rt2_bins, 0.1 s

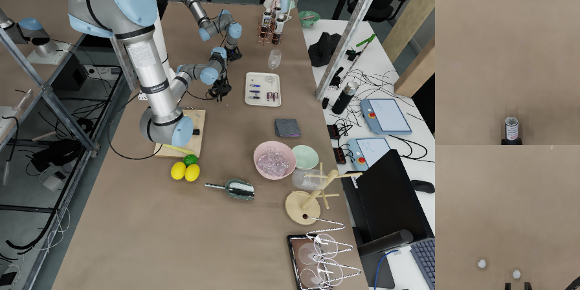R 367 -135 43, 0 0 -100, -94 -33 0, 18. L 387 273 17, -18 29 -94, -84 -54 0, 12. Camera 417 -1132 1011, -3 57 -82, 100 6 0

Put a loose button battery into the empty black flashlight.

0 128 128 128 128 128 128 204 127 114 138 112 116 120 255
